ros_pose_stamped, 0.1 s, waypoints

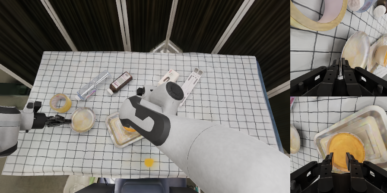R 423 51 117, -4 42 -90, 6 -90 -43, 27. L 396 402 46, 15 -70 -70, 18 -68 71, 4. Camera 235 3 863, 37 0 -93, 4 -100 1
right_pose: {position: {x: 0.4230, y: 0.0512, z: 0.1166}, orientation: {x: -0.975, y: -0.032, z: 0.013, w: 0.218}}
right_gripper: {position: 0.0266}
left_pose: {position: {x: 0.3965, y: 0.4019, z: 0.0458}, orientation: {x: 0.915, y: 0.115, z: 0.035, w: 0.386}}
left_gripper: {position: 0.0045}

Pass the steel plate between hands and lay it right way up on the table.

right_pose: {position: {x: 0.4189, y: 0.0256, z: 0.1197}, orientation: {x: -0.977, y: -0.018, z: 0.003, w: 0.212}}
right_gripper: {position: 0.0271}
left_pose: {position: {x: 0.4021, y: 0.4073, z: 0.0296}, orientation: {x: 0.915, y: 0.122, z: 0.045, w: 0.382}}
left_gripper: {position: 0.0000}
